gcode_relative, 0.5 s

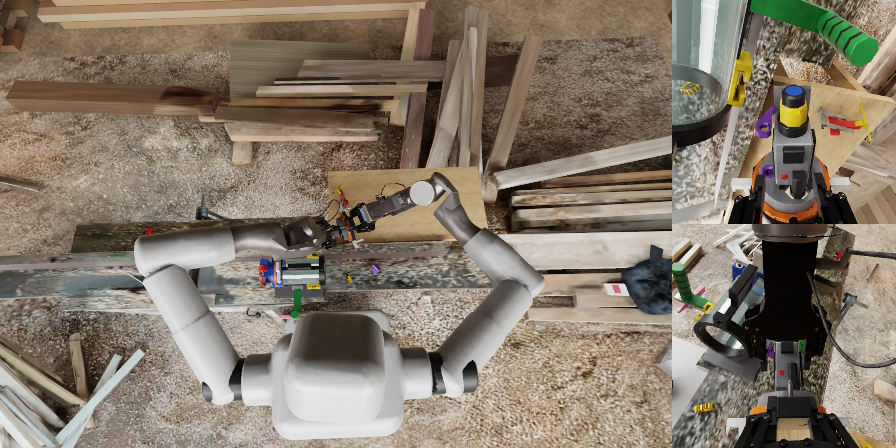R 415 -54 277, -13 78 -62, 92 33 22, 26. L 397 10 242, 30 -26 -92, 91 35 20, 45. Camera 55 -8 1349, 32 0 -95, -3 -100 -1

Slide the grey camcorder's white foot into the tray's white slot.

T1 G91 G1 X0.0 Y0.0 Z0.0 A0.0 B0.0 C0.0 S0.0
T2 G91 G1 X-5.0 Y4.4 Z17.1 A0.0 B-0.1 C0.0 S44.6
